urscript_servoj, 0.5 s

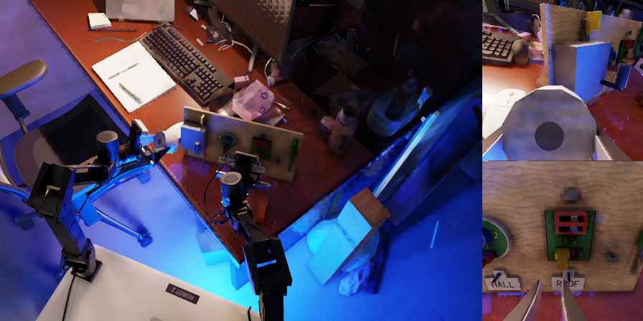R joints 39 108 63 23 32 11, 461 -48 111, 93 9 -35, 10 -100 0, 22. L joints 10 97 40 40 46 0, 435 250 111, 77 -59 -24, -55 -81 22, 71. Camera -153 -269 1244, 47 19 -86, 37 -93 0
servoj([0.6843, 1.8904, 1.0948, 0.3974, 0.5509, 0.1972]) # right
rq_move(190) # right
servoj([0.1724, 1.6967, 0.7010, 0.6958, 0.8019, -0.0012]) # left
rq_move(48) # left

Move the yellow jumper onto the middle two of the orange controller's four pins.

servoj([0.6497, 1.8955, 1.0935, 0.4267, 0.5131, 0.1790]) # right
rq_move(189) # right
rq_move(169) # left
